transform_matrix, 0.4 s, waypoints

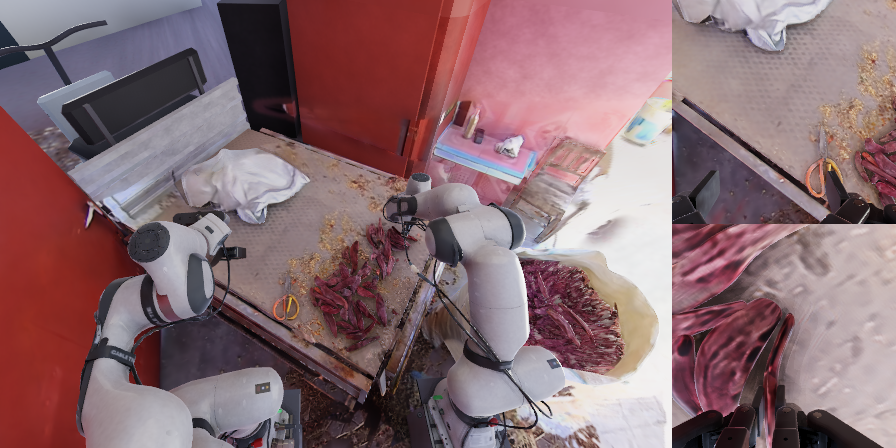R 668 -298 22, 0 -1 -100, 87 -50 0, 13. L 354 360 401, 49 0 -87, 0 -100 0, 89. Camera -114 67 1093, 63 -4 -78, -7 -100 -1
right matrix: 0.495 0.869 -0.004 0.668 0.869 -0.495 -0.007 -0.298 -0.009 0.000 -1.000 0.022; gripper: 0.013
left matrix: 0.873 0.002 0.487 0.354 0.001 -1.000 0.002 0.360 0.487 -0.001 -0.873 0.401; gripper: 0.089

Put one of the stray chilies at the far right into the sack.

right matrix: 0.499 0.866 -0.006 0.669 0.866 -0.499 -0.004 -0.298 -0.007 -0.003 -1.000 0.025
